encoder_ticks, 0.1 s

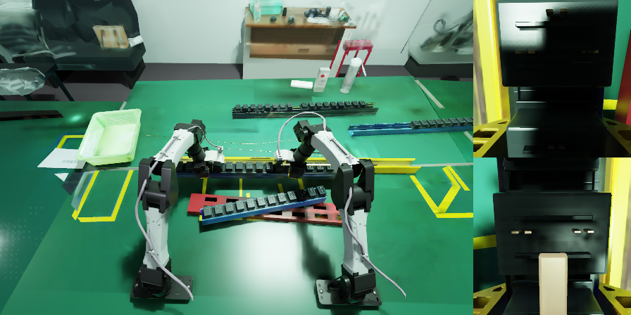R joints 13 133 121 -73 -15 -78, 450 -160 97, 1 28 -96, 100 3 2, 53. L joints -9 128 114 -72 14 79, 440 201 100, 2 -24 -97, -100 -3 -2, 53. Camera -129 51 876, 64 2 -77, 3 -100 -1
2195,3567,3425,1213,1875,1163,53,1946,3509,3344,1227,2212,2952,53

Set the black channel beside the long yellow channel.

2199,3568,3400,1218,1888,1172,12,1943,3523,3324,1245,2220,2954,12
